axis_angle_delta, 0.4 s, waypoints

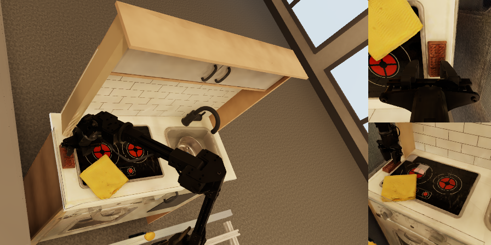R 333 187 44, 1 -1 -100, 6 100 -1, 36. Camera 1 500 790, 37 -65 -67, -32 -76 56

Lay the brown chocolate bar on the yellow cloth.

position: 0.1 0.9 -0.1; rotation: -0.21 -0.04 0.98 0.2; gripper: 3.6
